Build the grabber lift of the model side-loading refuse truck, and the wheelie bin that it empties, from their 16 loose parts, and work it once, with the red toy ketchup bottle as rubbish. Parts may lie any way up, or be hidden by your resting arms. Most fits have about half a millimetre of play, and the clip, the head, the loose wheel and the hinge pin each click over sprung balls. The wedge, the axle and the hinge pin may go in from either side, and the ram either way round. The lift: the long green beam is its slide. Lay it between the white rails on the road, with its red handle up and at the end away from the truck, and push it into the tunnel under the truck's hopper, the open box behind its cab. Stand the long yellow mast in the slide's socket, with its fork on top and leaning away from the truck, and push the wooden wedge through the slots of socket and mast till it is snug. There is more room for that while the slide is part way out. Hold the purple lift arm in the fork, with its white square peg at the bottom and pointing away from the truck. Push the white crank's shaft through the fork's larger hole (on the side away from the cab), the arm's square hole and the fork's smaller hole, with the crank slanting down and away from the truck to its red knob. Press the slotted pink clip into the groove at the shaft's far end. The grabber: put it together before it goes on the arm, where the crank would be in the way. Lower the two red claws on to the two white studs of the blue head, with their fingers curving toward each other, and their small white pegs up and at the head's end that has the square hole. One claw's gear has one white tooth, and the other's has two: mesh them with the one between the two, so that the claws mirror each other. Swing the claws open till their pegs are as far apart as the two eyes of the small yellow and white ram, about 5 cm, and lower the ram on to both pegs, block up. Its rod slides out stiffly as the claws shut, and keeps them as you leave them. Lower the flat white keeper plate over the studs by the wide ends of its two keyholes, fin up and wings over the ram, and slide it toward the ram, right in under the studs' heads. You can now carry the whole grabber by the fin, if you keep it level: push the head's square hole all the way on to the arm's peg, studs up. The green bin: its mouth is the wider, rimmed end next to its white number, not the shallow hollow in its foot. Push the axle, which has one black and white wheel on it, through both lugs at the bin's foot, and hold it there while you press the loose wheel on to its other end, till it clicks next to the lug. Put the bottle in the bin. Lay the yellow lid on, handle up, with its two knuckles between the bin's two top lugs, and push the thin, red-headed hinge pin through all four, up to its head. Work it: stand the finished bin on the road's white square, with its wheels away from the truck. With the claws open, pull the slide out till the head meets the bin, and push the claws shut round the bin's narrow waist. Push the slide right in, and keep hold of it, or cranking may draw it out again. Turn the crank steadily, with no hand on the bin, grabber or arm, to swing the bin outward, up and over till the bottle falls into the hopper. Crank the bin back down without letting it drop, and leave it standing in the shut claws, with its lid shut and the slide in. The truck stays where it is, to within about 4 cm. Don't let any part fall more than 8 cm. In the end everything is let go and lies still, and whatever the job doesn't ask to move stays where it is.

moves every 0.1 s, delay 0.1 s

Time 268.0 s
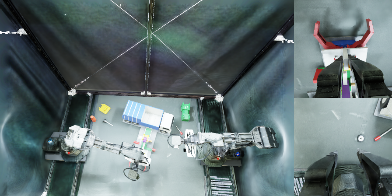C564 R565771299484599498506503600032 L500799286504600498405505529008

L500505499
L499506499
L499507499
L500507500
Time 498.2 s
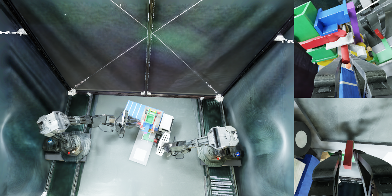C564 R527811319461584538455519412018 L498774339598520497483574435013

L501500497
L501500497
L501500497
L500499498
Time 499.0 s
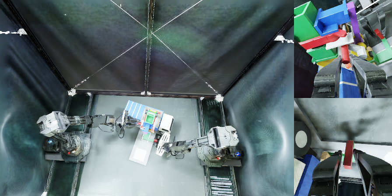C564 R527811319461584538456519412018 L498774339598519496483574435013

L496499487
L494499483
L494501480
L493503480
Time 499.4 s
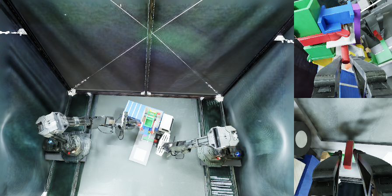C564 R527811319461584538455519412018 L497774335598519497483575436013

L493507481
L493508483
L494509487
L495506493498498499490
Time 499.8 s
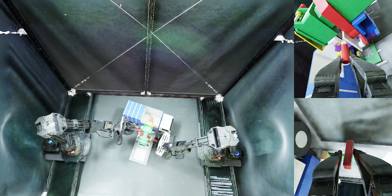C564 R527811319461584538455519412018 L495777328598521495481575437013

L495507494
L495509494
L496512493
L496513494
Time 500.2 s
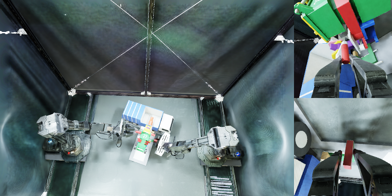C564 R527811319461584538455519412018 L494781326598520496482575436013

L496514496
L497513498
L498513499
L498513500
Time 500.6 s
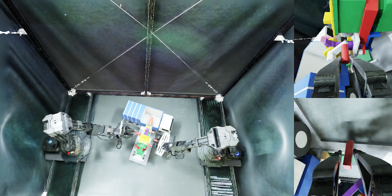C564 R527811319461584538455519412018 L494786326598521496482574436013

L499512502
L498511502
L498507501
L498505501
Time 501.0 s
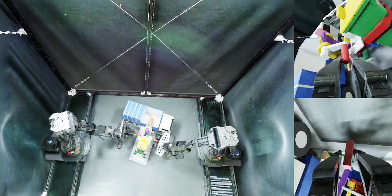C564 R527811319461584538455519412018 L494790327598520496482574435013

L499505501
L499507502
L500507503
L500506504
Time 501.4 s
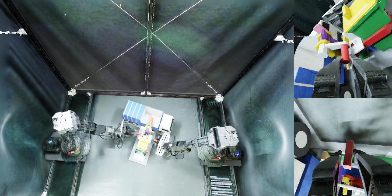C564 R527811319461584538455519412018 L494792328598520496483574435013

R500501500500499500500 L500506504
L500504503
L499503502
L498503501
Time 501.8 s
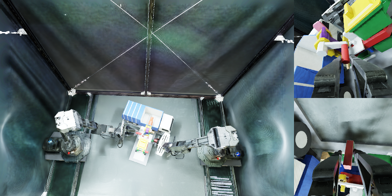C564 R527811319461584538456519412018 L495793328598519496483574435013

L499503501
L499503501
L498503501
L498502501
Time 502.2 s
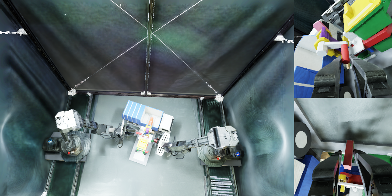C564 R527811319461584538456519412018 L495793329598519496483574435013

L498502501
L498502501
L498502501
L499502501
hold
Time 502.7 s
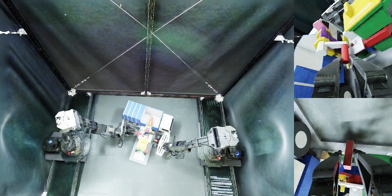C564 R527811319461584538456519412018 L495793329598519496483574435013

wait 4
R500500500500500500522 L499501499500500500522
R501500500500500500522 L499501499500500500522
R499499497499500501512 L500500499500500500517
R498499492 L501498499
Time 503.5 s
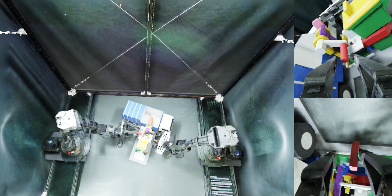C564 R528811321462584539455520413039 L494794329598520496483574435034

R498499492 L500499499
R498499492
R498499493
R500493489500498500500 L494497500
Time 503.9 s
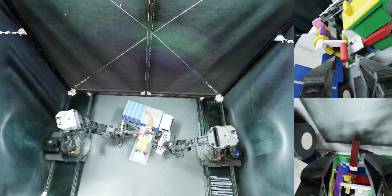C564 R528811321462584539454519413039 L494794329598520496482574435034

R502487486500497500500 L487494501
R507477485 L477490502
R511470488 L470487503
R511473491498504502500 L482476500501501496500
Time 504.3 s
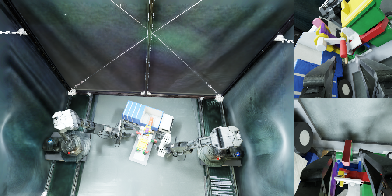C564 R530806316461584537457519412039 L488792329598520496482574435034

R510478492497509502500 L497465497502502494500
R509481494496511502500 L507459494503503493500
R506487496498508502500 L506471495503502496500
R505484496496511503500 L507474493508505495500
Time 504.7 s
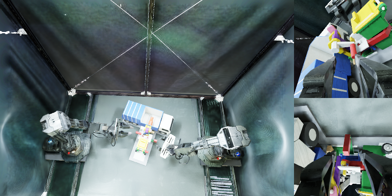C564 R534801313464585538448516416039 L487782329599514495485577437034

R508482494495515504500 L507473491513508493500
R511480492494518504500 L506475491518510493500
R511478491493519505500 L504480493520511494500
R511478492493519505500 L502485495521510495500
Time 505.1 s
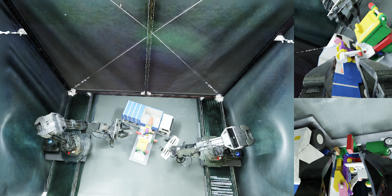C564 R540796310470587540432510428039 L488775325598511486484588455034

R511478492493520505500 L501486497521510494500
R512479491493520505500 L501486497521510494500
R512479490493519505500 L500486497521510494500
R513479491493519505500 L499486497522509494500
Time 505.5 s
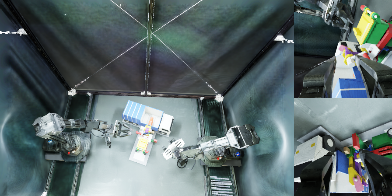C564 R546791307476588540416502446039 L487772323597510476485597481034

R513480491493519505500 L499487497521509494500
R513481490493519505500 L499488497521509495500
R513481490493519505500 L499488497521510495500
R515480489493518504500 L498489497521510494500
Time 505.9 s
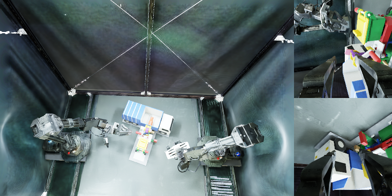C564 R553785303482590539405494471039 L486769320593513466491599511034

R518479489493517504500 L498489497521509494500
R510484492495511503500 L497490497521509494500
R502490495498505502500 L497490497521510494500
R496494497 L497491498521510494500
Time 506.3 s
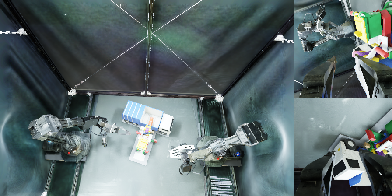C564 R557782301485591538402491482039 L484767318590516459499594534034

R494494497 L497491498521510494500
R494494498 L496491498520510494500
R494495498 L496491498520510494500
R496496499 L496491498520510494500
